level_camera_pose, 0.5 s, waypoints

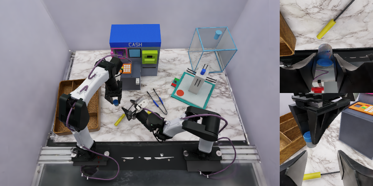R -78 812 388, -70 -10 70, 71 1 71, 56. L -145 823 420, 8 100 -4, 100 -7 3, 31. Camera 979, -1 87 49, 100 1 0
R481703347430490570571501571056 L464706355508600496600493503031

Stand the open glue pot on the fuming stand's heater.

R475706344429490569570500572055 L465705356512599498599488495000
